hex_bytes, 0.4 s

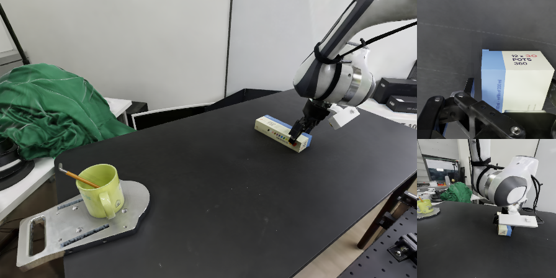R 336 444 673, -13 98 17, -77 1 -63, 88. Camera 471, 1 56 83, 100 -2 0

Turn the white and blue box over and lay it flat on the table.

7FF7FF808800800800000
